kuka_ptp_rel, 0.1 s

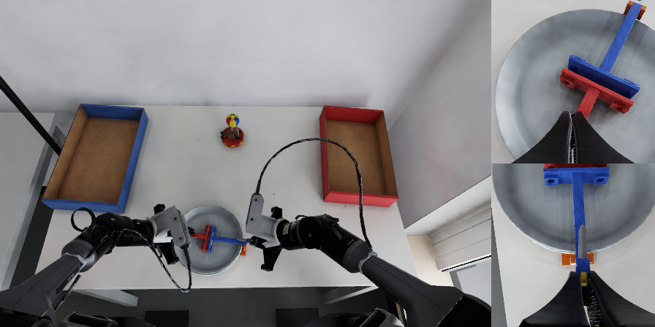R joints 37 84 -43 34 37 -65, 198 -51 90, 9 48 -88, 98 -20 -1, 9. L joints -12 77 -28 -70 42 113, 222 123 72, 23 -62 -75, -93 -35 1, 5. Camera -3 1 850, 48 -3 -87, 1 -100 3

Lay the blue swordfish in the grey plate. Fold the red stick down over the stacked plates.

R: PTP_REL {A1 -0.07, A2 0.13, A3 0.01, A4 0.28, A5 0.00, A6 -0.37}
R: GRIP(0.0)
L: PTP_REL {A1 0.14, A2 0.17, A3 -0.16, A4 0.16, A5 0.26, A6 0.18}
L: GRIP(5.2)
